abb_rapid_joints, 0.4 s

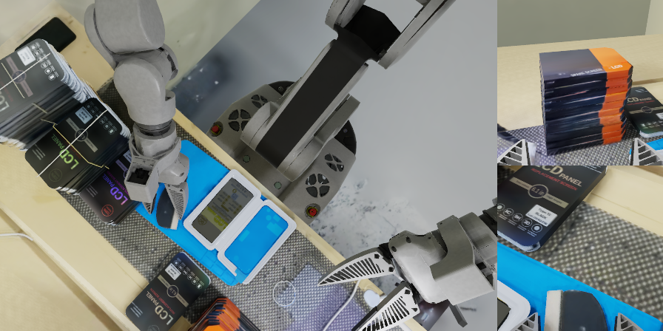R joints -9 -39 -94 -82 94 -38 -18, 429 -73 24, 50 28 -82, 51 -86 1, 59. L joints 96 18 -21 -138 -13 63 -26, 326 284 179, 87 -24 -43, -26 -96 0, 82. Base. Camera 319 76 702, -13 -11 -99, -66 75 0
T_ROB_R: MoveAbsJ [-9.5,-39.3,-94.4,-82.4,94.4,-37.9,-18.0], vmax, fine, tool0;
T_ROB_R: g_MoveTo 58.6;
T_ROB_L: MoveAbsJ [96.0,17.8,-20.5,-138.2,-13.4,63.4,-25.9], vmax, fine, tool0;
T_ROB_L: g_MoveTo 82.3;
Set_base [0.0,0.0,0.0];

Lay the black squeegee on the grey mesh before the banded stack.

T_ROB_R: MoveAbsJ [-9.9,-39.0,-94.5,-81.9,94.0,-37.3,-17.6], vmax, fine, tool0;
T_ROB_R: g_MoveTo 59.7;
T_ROB_L: g_MoveTo 84.1;
Set_base [-0.2,-0.1,0.0];
